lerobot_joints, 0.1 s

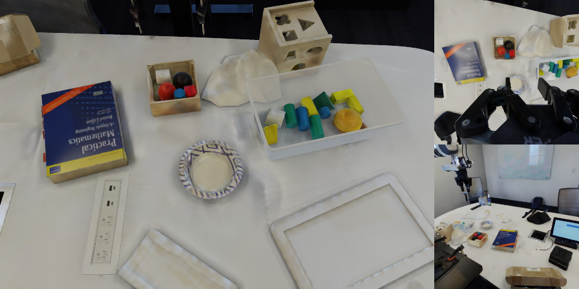R joints 2 -18 4 -137 2 121 -4, 449 49 468, 2 2 -100, -11 99 2, 51. Camera 986 145 749, -46 -1 -89, -1 100 -1
{"j1.pos": 1.6, "j2.pos": -17.6, "j3.pos": 4.0, "j4.pos": -137.4, "j5.pos": 2.3, "j6.pos": 121.3, "j7.pos": -3.6, "grip.pos": 58}

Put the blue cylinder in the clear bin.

{"j1.pos": 1.4, "j2.pos": -5.5, "j3.pos": 4.4, "j4.pos": -137.9, "j5.pos": -0.6, "j6.pos": 129.5, "j7.pos": -4.1, "grip.pos": 59}
